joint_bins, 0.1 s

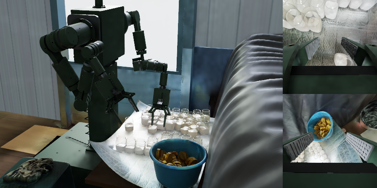R joints 111 -106 76 141 -23 -128 -145, 346 -419 323, 56 2 -83, -51 -78 -36, 85. L joints -101 -94 152 -92 -18 79 20, 340 31 88, 2 -40 -91, -99 -12 4, 62. Camera 860 -1675 931, -32 88 -34, 94 34 0

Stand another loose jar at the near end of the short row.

128 128 128 128 128 128 128 255 125 138 128 121 112 127 146 190
